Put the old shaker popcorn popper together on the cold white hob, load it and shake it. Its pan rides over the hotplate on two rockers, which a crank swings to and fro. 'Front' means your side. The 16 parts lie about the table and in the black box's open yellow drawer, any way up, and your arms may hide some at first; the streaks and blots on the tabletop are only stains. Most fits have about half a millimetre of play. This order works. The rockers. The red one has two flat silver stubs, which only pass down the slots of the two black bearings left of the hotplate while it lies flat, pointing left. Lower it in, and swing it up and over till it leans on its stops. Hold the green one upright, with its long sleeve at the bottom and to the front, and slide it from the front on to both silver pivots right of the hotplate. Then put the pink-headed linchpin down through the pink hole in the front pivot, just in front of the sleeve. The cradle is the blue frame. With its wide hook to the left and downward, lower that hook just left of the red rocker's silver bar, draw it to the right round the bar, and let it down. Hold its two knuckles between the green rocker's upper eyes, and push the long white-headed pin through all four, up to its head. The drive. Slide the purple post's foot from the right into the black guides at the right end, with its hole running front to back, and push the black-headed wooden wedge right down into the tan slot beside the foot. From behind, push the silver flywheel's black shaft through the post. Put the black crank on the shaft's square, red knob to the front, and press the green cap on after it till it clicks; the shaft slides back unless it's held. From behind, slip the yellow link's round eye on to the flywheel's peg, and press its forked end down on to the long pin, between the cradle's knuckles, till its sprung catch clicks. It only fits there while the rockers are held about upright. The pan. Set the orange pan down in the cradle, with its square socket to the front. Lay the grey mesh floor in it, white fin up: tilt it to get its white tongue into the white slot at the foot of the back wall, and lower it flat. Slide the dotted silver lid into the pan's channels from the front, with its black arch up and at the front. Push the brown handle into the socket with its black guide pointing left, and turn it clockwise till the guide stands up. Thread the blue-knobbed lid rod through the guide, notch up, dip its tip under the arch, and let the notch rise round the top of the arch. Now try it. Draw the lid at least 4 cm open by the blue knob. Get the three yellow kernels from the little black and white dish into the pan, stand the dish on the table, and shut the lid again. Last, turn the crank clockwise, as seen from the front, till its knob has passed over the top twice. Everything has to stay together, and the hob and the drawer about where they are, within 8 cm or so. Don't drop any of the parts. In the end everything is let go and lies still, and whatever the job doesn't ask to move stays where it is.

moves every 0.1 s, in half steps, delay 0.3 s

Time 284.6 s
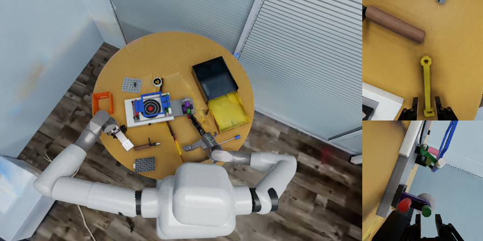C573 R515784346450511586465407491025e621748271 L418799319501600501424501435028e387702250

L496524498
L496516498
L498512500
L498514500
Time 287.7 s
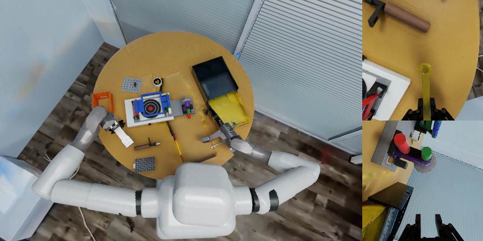C573 R539774357450511586465407492025e635733263 L420783324496600506424501435010e387701248

L540474553522506506490e510474527
L543478551524506504490e510474525
L544480553526506504490
L547484547522506502490
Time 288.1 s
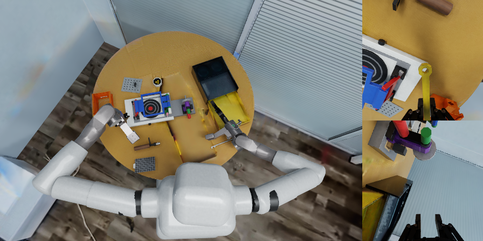C573 R544771359450511586465407491025e637730261 L424777333491598519423505437010e388699251

L549486546522506500490
L555486548524506498490
L553488542522506498490
L555488540522506496490
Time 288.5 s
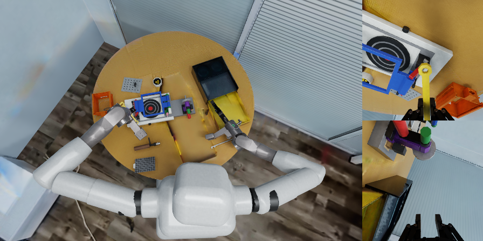C573 R544771359450511586465407491025e637730261 L434773344491592537421516441010e390695256

L559488542525506494490
L554490536523506494490
L556490532523504492490
L562488534525504490490
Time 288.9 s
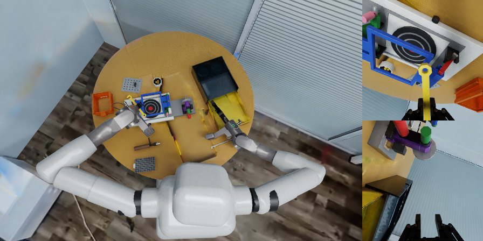C573 R544771359450511586465407491025e637730261 L443771353494586551420526446010e392694261

L554490528519504491490
L554490528519502489490
L562484534525502486490
L551490522519502489490e510522523
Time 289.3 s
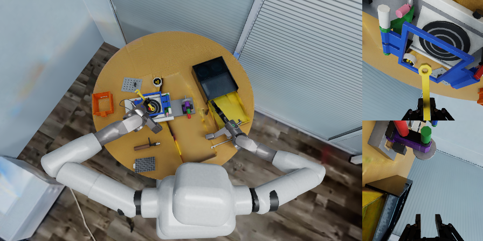C573 R544771359450511586465407491025e637730261 L454769361500576566420540454010e394695265

L551492520519500487490e512526525
L562484528525498482490
L547492517517500489490
L543492515517498489490
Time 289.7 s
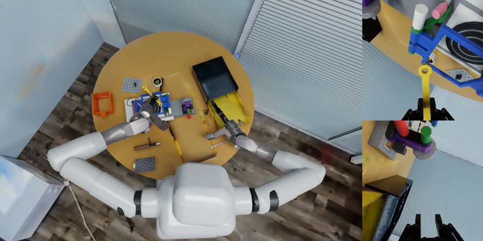C573 R544771359450511586465407491025e637730261 L465766367507563577424554462010e397698271

L550482526525494482490
L560484524527494480490
L555488520525492480490
L549490517525488480490
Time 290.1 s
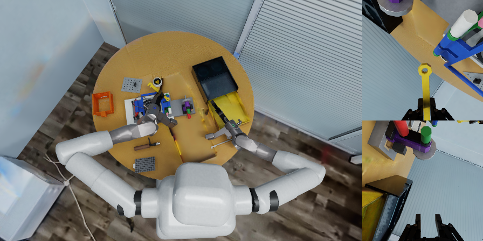C573 R544771359450511586465407491025e637730261 L475763372510549586432567470010e400703277

L545492517525486480490e544572535
L541496515523484480490e548578529
L533504512520480479490
L530508508521480481490
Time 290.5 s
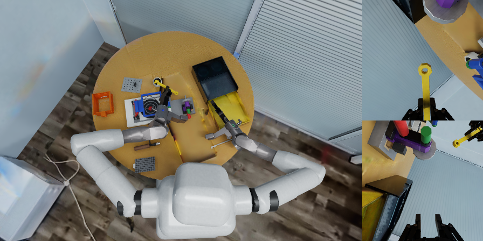C573 R544771359450511586465407491025e637730261 L483759376510532594443579479010e407710285

L520522505518476479490
L508546503513474481490
L506556500511474483490
L502578498507478488490
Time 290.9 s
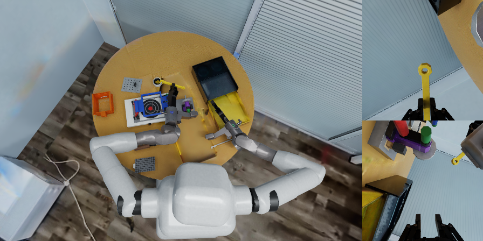C573 R544771359450511586465407491025e637730261 L492756379499509600457590491010e418735286

L500582498503484492490e571586437
L496568500500490494490
L496554502498494496490
L496540502e531532462
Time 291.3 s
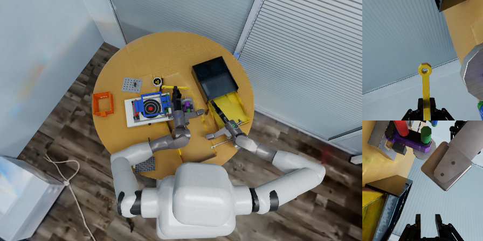C573 R544771359450511586465407491025e637730261 L494764379486500599466594495010e432758276

L498534502e531534458
L496536500
L496528502
L498518502e526518472
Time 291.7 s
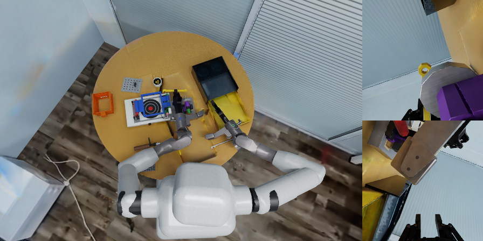C573 R544771359450511586465407491025e637730261 L494775379482500598468595495010e440767268

L500514502e530522466
L496522500
L496518500
L498516502500498500490e526512478
